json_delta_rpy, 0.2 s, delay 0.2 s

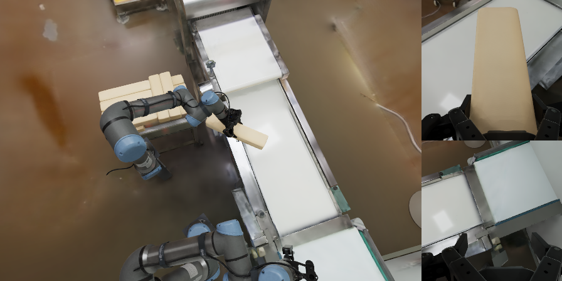R 235 -596 504, 34 -32 -88, -65 -76 2, 88. L 515 0 220, 26 -55 -79, -90 -44 1, 81. Camera 107 -262 1493, 19 24 -95, 78 -62 0

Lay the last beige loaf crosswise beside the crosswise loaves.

{"left": {"position": {"x": -12.5, "y": 55.7, "z": 0.0}, "rotation": {"roll": 0.1, "pitch": -0.1, "yaw": -5.4}}}
